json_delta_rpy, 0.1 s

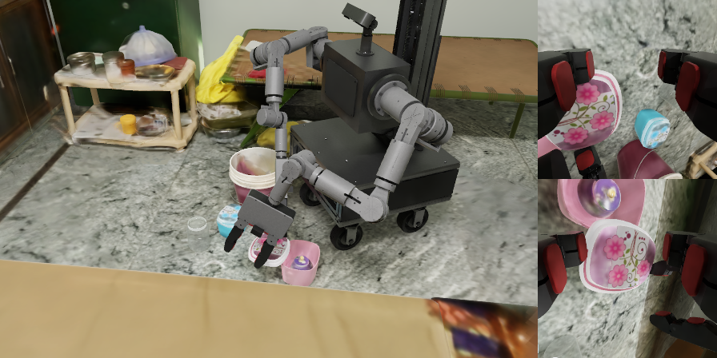R 389 173 189, 21 59 -78, 26 73 63, 106. L 558 226 178, 31 -24 -92, 71 -59 39, 106. Camera 911 1474 1402, -28 -78 -56, -94 34 0

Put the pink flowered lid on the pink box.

{"right": {"position": {"x": -6.0, "y": 1.9, "z": 0.3}, "rotation": {"roll": 0.0, "pitch": -0.3, "yaw": 0.6}}, "left": {"position": {"x": -5.5, "y": 2.3, "z": -0.3}, "rotation": {"roll": 0.3, "pitch": 0.6, "yaw": 0.0}}}
